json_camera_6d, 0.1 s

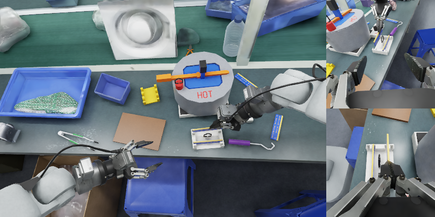R 173 70 819, -54 40 74, -5 -90 44, 3. L -23 141 719, 82 -18 54, 42 83 -37, 69. Camera 850, -12 -44 -89
{"right": {"position": [0.173, 0.070, 0.819], "rotation": [-0.843, -0.196, -0.502, -0.054, -0.896, 0.441], "gripper": 0.003}, "left": {"position": [-0.023, 0.141, 0.719], "rotation": [0.378, -0.530, -0.760, 0.423, 0.828, -0.367], "gripper": 0.069}}

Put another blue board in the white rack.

{"right": {"position": [0.175, 0.072, 0.825], "rotation": [-0.843, -0.197, -0.501, -0.053, -0.896, 0.441], "gripper": 0.000}, "left": {"position": [-0.023, 0.141, 0.719], "rotation": [0.377, -0.531, -0.759, 0.423, 0.828, -0.369], "gripper": 0.070}}
